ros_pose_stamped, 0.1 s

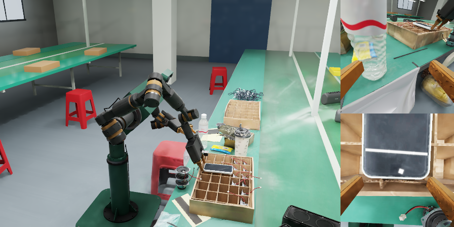R 608 -268 96, 42 -1 -91, -1 -100 0, 72. L 467 124 98, 77 -59 -22, -59 -80 10, 72. Base. Camera 778 -1672 897, -23 91 -34, 97 24 0
right_pose: {position: {x: 0.6077, y: -0.2680, z: 0.0964}, orientation: {x: 0.977, y: -0.005, z: 0.215, w: 0.002}}
right_gripper: {position: 0.0720}
left_pose: {position: {x: 0.4671, y: 0.1237, z: 0.0981}, orientation: {x: 0.752, y: -0.213, z: 0.579, w: 0.231}}
left_gripper: {position: 0.0720}
base: {forward: 0.0000, left: 0.0000, turn_left: 0.000}

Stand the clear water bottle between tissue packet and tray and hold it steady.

right_pose: {position: {x: 0.6059, y: -0.2681, z: 0.0986}, orientation: {x: 0.977, y: -0.006, z: 0.215, w: 0.002}}
